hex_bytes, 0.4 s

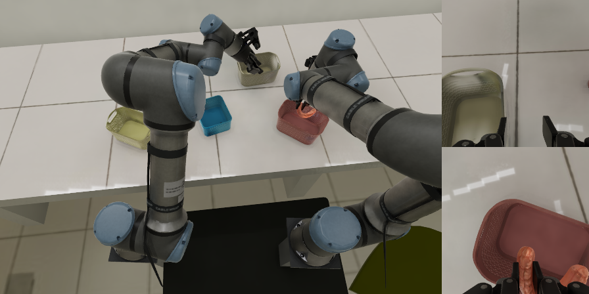R 299 797 634, -12 99 3, 96 12 -24, 17. L 153 788 836, 64 75 14, 12 7 -99, 40. Camera 940, -1 87 49, 100 1 0

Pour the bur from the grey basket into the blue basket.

7FF80A7FD800800800FFF7D37E98298067FF7E889B
